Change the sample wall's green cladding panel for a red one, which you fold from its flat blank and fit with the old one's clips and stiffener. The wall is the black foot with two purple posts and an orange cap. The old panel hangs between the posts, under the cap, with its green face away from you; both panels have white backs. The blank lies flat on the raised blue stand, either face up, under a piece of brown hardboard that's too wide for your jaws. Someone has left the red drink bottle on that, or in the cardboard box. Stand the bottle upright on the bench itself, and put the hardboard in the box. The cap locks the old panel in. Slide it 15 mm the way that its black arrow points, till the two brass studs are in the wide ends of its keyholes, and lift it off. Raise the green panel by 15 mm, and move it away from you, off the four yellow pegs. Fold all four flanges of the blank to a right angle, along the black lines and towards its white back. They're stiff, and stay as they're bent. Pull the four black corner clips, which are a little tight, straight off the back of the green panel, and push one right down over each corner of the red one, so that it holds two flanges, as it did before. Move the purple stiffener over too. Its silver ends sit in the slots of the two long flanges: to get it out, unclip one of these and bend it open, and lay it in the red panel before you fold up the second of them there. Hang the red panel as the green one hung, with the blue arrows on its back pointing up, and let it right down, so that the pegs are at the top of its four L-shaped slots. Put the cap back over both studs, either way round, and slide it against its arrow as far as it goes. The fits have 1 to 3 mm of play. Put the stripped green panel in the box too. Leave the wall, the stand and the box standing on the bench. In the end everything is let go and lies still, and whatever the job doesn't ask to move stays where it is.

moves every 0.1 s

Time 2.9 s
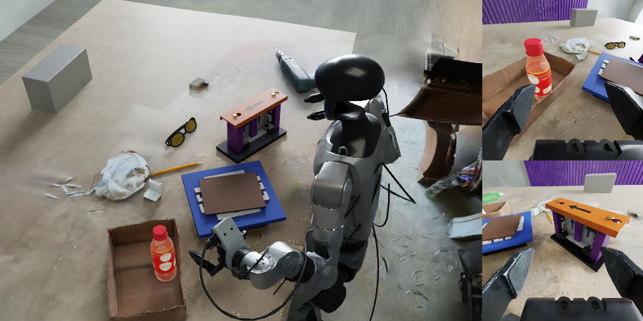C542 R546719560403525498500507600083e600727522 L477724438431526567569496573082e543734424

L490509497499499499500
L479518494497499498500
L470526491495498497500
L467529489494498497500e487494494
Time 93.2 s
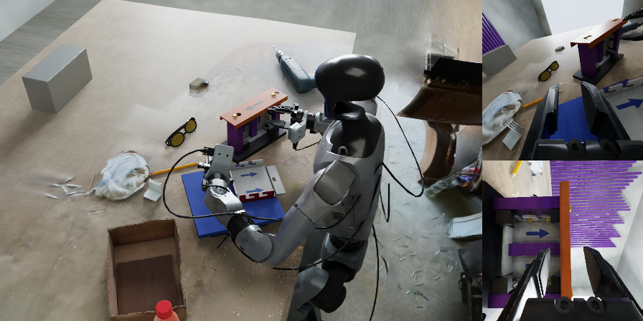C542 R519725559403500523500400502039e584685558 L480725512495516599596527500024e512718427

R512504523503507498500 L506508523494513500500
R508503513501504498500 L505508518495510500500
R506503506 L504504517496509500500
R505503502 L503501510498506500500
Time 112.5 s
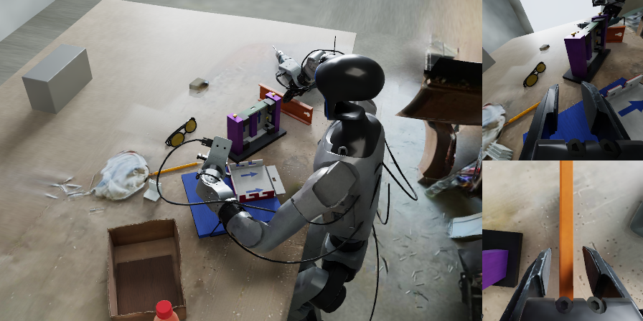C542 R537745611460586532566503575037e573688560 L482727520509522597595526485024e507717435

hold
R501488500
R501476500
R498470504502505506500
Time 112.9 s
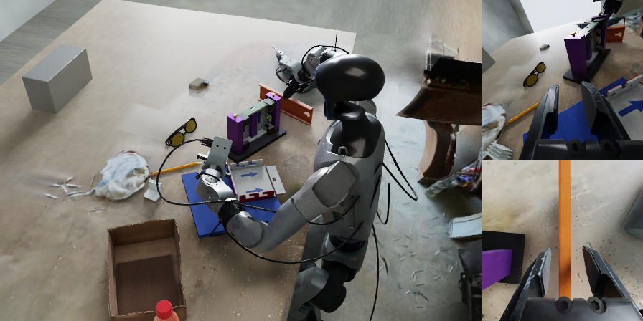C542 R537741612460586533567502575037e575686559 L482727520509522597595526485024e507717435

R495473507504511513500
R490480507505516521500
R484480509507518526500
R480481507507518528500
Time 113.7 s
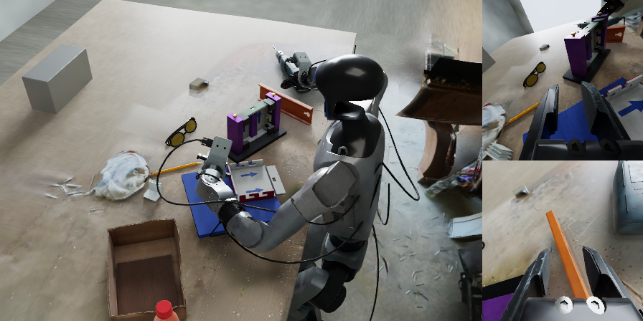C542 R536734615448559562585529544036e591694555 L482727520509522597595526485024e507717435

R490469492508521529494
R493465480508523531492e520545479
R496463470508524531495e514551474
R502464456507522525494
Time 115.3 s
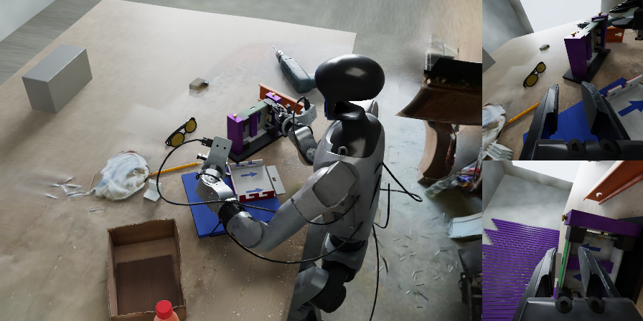C542 R524724567462508592521598500025e580735515 L482727520509522597595526485024e507717435

R485505495498500518500
R490503495499499512500e490501502 Le500500499
R490505495498500513500
R488503495499499514500
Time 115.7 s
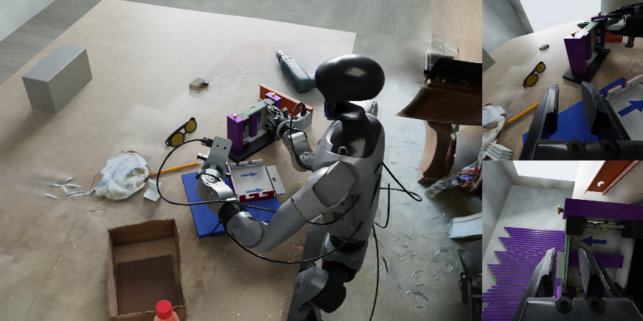C542 R521726567463502593506600500025e576736516 L482728520509522597595526485024e507717435

R490503495498499511500
R495502495498499506500
R498499494499499503500
R498497494499499503500
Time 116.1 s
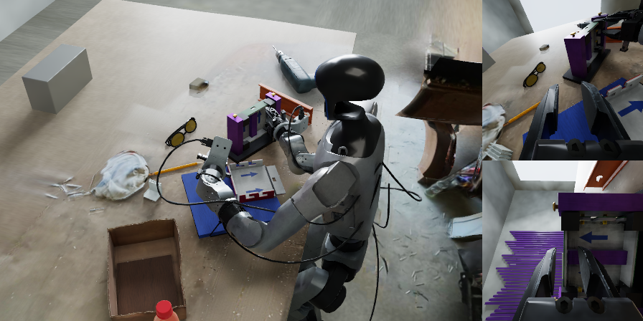C542 R520728567464501593501600499025e574736516 L482727520509522597595526485024e507717435

R498497495499498502500
R497497495499498502500
R497496495499498502500
R498497494499498503500
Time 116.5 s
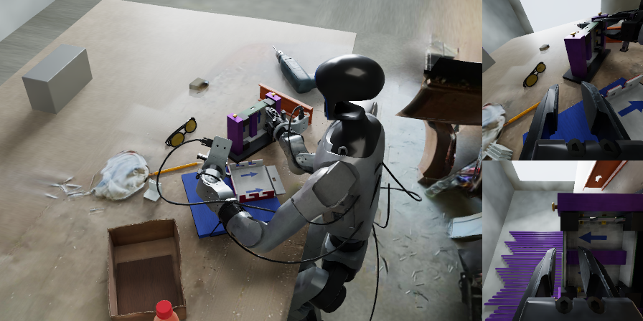C542 R520728568464501593501600499025e574736516 L482727520509522597595526485024e507717435

R498496494500498503500
R498495494500498503500
R498496495
R498497495
R498497495
R498497495
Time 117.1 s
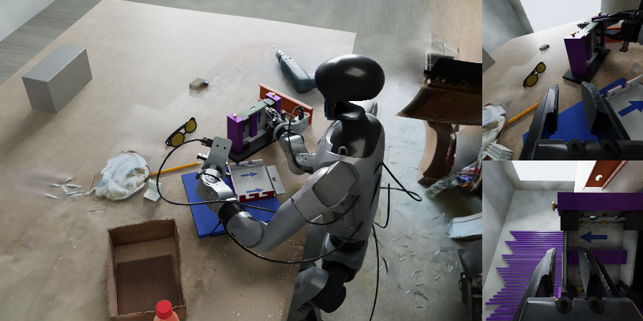C542 R519728567463501593500600499025e574736516 L482727520509522597595526485024e507717435

R498496495
R498496495
R498496495
R498496495
R498496495
R499497495
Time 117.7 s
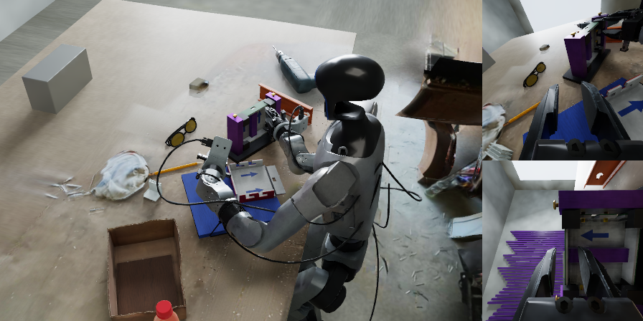C542 R519727567463501593499600499025e574736516 L482727520509522597595526485024e507717435

R500498497
R500499498
hold
hold
R497501506501499499500
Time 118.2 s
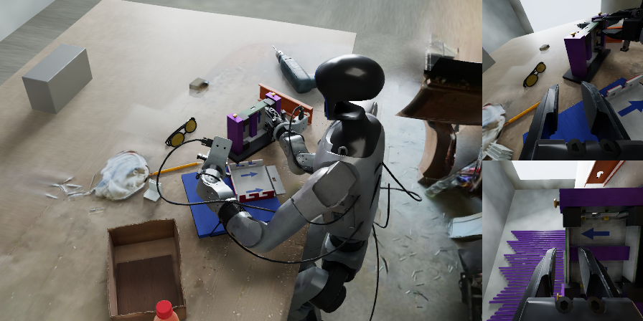C542 R519727567462500593498600499025e573736516 L482727520509522597595526485024e507717435

R492502514501497498500
R489503518500497498493
R490503519499499499493
R492502516
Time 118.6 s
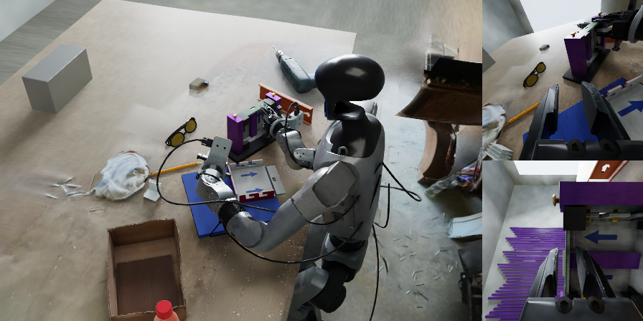C542 R515727572459500591500600500019e572735521 L482727520509522597595526485024e507717435

R494502516
R497501510
R498501506
R499500502
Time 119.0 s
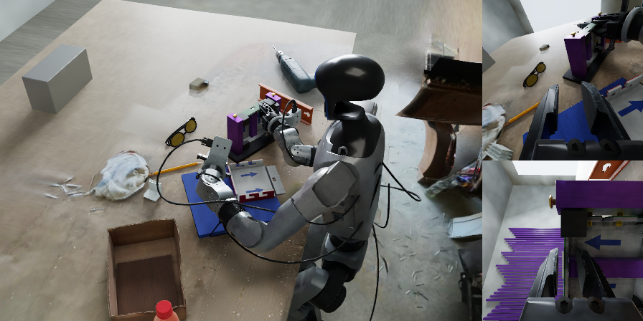C542 R514728575460501591501600499019e571735522 L482727520509522597595526485024e507717435

R499499502
R500499502500500500482
R500499502500500501482
R500499501500500501493
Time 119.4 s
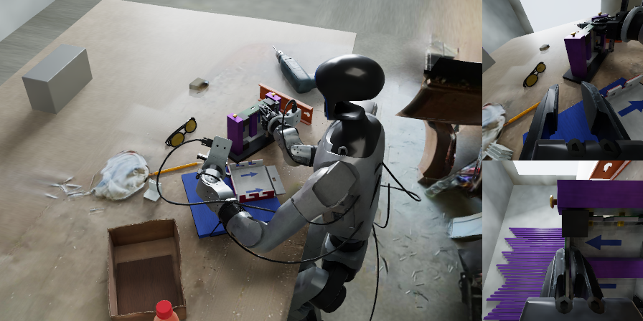C542 R514727575460501591500600500005e571735523 L482727520509522597595526485024e507717435

hold
hold
hold
R500494501
R500489501
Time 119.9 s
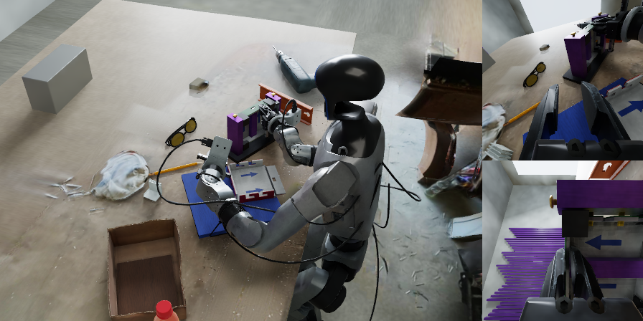C542 R514727575459502591501600498005e571735523 L482727520509522597595526485024e507717435

R500484501
R500479501
R500480501504500502496
R499485501504500502496
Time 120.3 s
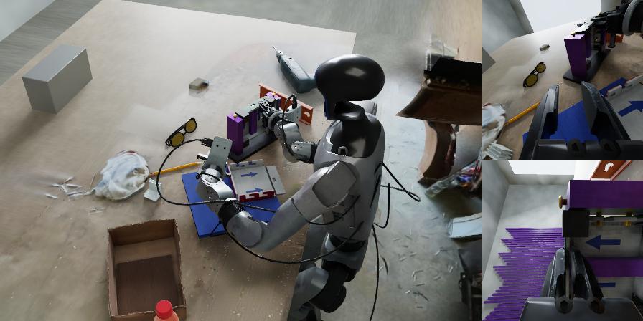C542 R514725575459504591502600496005e570734524 L482727520509522597595526485024e507717435

R500490501503500501496
R500490501503501502496
R500490501504501502496
R500490501503501502496
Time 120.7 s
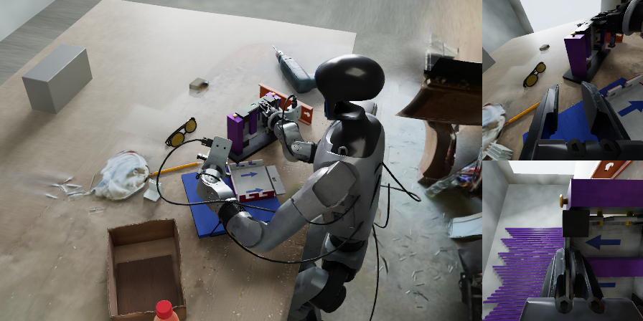C542 R514724575459504591502600496005e570734524 L482727520509522597595526485024e507717435

R500491501504500502496
R500491501503500502496
R500491501503500502496
R500493501503500502496
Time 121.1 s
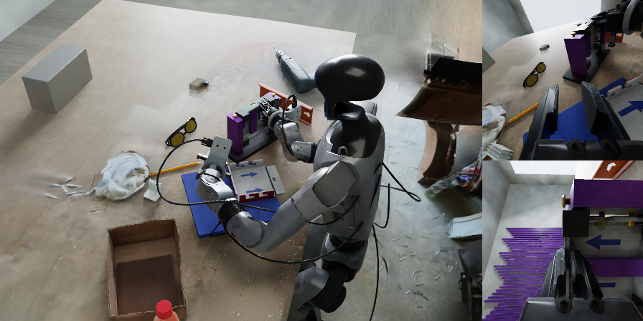C542 R514724575459504591502600497005e570734524 L482727520509522597595526485024e507717435

R500493501503500502496
R500493501503500502496
R500493501
R500493501
R500494501
R500494501
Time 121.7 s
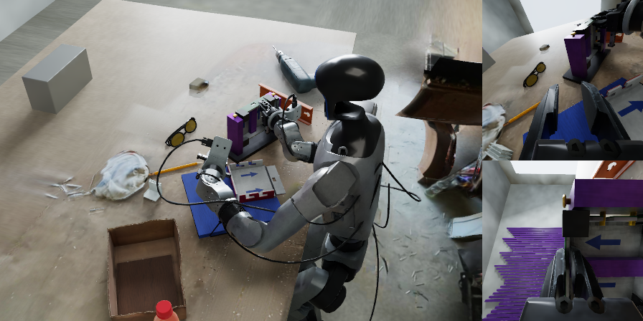C542 R514724575459503591501600497005e570734524 L482727520509522597595526485024e507717435

R500494501
R500494501
R500493501
R500495500
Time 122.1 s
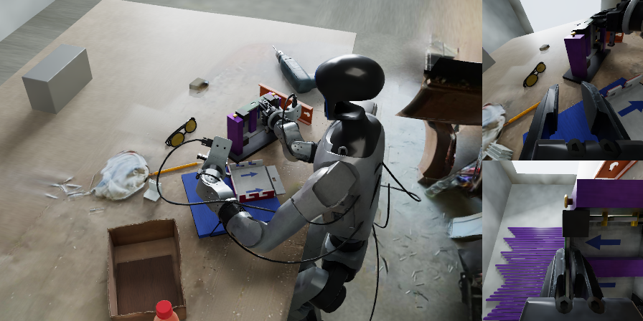C542 R514723575459502591501600498005e570734524 L482727520509522597595526485024e507717435

R500496500
R500495500
R500496500
R500496500
R500496500
R500496500
R500496500
R500496500
R500496500
R498496501
R497497503
R496497504
R496497505
R496498505500500500496
